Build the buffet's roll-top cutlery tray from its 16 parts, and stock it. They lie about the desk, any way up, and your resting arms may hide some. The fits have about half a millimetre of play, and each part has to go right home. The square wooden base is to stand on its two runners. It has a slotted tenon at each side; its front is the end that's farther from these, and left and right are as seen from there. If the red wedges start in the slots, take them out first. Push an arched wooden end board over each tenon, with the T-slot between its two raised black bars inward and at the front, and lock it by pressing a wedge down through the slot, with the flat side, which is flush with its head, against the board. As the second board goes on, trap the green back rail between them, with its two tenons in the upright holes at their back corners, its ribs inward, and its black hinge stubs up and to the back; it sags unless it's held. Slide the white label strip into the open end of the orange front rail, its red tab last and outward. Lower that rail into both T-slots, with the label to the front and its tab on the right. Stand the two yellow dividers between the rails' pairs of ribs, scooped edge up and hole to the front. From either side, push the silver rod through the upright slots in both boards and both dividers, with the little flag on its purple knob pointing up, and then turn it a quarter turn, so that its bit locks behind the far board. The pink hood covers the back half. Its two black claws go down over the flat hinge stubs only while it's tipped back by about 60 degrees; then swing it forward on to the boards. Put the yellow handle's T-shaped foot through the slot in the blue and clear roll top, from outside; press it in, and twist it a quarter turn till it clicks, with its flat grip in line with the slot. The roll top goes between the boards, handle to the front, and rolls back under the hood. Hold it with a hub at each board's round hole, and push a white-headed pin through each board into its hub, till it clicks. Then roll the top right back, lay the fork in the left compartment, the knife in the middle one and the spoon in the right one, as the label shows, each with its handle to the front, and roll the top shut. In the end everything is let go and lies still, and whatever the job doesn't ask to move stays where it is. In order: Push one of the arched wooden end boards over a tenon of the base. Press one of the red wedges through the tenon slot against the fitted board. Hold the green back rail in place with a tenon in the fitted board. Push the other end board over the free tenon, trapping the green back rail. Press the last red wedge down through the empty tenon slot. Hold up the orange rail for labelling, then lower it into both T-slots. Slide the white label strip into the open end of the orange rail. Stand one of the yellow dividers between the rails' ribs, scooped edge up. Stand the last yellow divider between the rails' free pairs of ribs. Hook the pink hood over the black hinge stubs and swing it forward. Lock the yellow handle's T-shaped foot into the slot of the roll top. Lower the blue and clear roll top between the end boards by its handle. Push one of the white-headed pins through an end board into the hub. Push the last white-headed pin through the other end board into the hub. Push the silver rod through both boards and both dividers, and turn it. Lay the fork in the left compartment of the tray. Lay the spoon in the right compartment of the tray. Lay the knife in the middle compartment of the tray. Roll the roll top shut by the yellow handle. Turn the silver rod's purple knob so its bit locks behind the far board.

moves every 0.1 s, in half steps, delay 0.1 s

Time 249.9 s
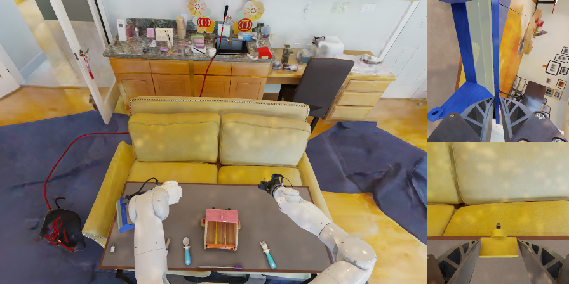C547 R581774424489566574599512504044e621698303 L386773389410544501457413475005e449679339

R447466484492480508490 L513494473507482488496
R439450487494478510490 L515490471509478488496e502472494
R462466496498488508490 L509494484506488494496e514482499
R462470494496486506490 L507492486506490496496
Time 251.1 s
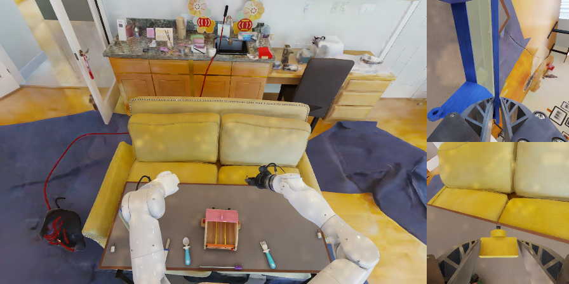C547 R553755416454571554588529537044e620692306 L394769375424562479456428447005e447668335

R498498500542434452490 L535492466509470486496e502474490
R496498500549422442490 L541486466513466483496e501466486
R498502498549422440490 L537482468513468487496
R498502496549424442490e500490500 L543484466511466485496
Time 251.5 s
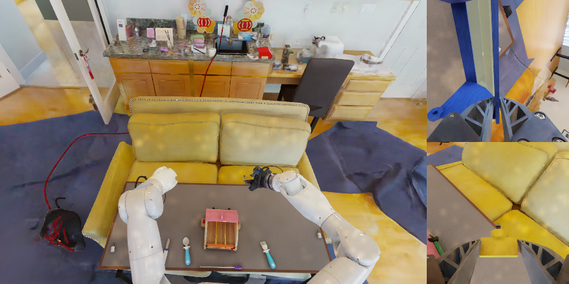C547 R552754416453570554565485575044e619689306 L401768368436570469461436434005e446663333

R498502496549426442490e500494498 L548488466509466484496
R500502496549424442490 L551488470509466486496e497474486
R500502496547424442490 L553488470509466486496e503472486
R500502498547426442490 L551484474507466488496
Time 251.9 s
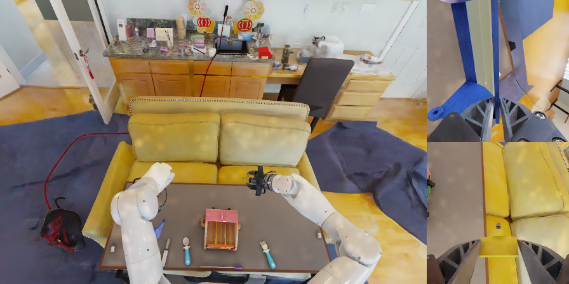C547 R552754416453570554501439579044e619686306 L411766361454579460474445421005e443658329

R500502498549426442490 L553484476507466486496
R500500500549424442490 L557486477507466484496
R500500498549424442490e500502500 L561486479505464484496
R502500502549426442490e502506498 L563486481503464484496e497482486
